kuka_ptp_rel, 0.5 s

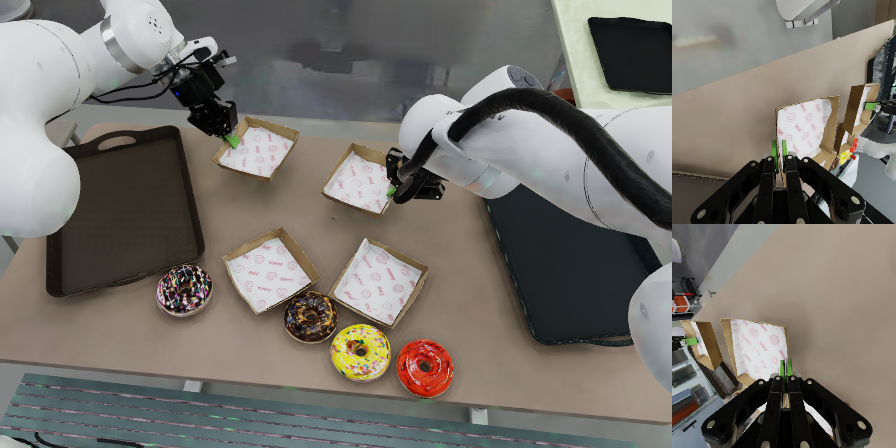R joints 31 8 -7 -124 38 146 15, 553 -111 83, 16 44 -88, -31 -83 -47, 7. L joints -19 33 18 -84 -39 103 30, 659 231 81, -16 -47 -87, -27 -82 50, 7. Camera -72 -61 804, 60 6 -80, 10 -100 0

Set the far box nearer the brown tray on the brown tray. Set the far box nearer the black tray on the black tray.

R: PTP_REL {A1 -2.69, A2 -1.28, A3 -2.06, A4 -0.93, A5 0.94, A6 -3.80, A7 -7.08}
R: GRIP(6.8)
L: PTP_REL {A1 0.69, A2 -3.23, A3 1.32, A4 -5.35, A5 -0.28, A6 1.91, A7 0.55}
L: GRIP(7.1)
